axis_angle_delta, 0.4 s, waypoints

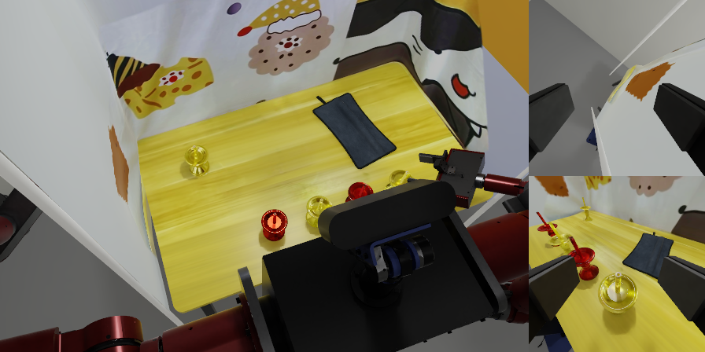R 298 -376 158, 67 61 -43, 67 -74 0, 78. L 351 507 428, 58 1 -82, 49 -80 34, 78. Camera -89 196 1169, 44 -15 -88, -32 -95 0

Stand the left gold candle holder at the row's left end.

right position: -0.6 -0.5 1.3; rotation: -0.71 -0.05 -0.71 0.8
